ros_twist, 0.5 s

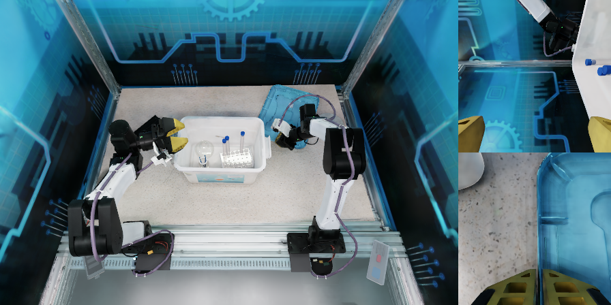R 428 -208 25, 23 57 -79, 93 -37 1, 2. L 293 155 284, 26 -97 0, 0 0 -100, 74. Camera -165 2 959, 50 0 -87, 0 -100 0

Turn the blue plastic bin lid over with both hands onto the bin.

right_twist: {linear: {x: 0.022, y: -0.018, z: 0.054}, angular: {x: 0.00, y: -0.02, z: -0.02}}
right_gripper: {position: 0.000}
left_twist: {linear: {x: 0.000, y: 0.000, z: 0.000}, angular: {x: 0.00, y: 0.00, z: 0.00}}
left_gripper: {position: 0.075}
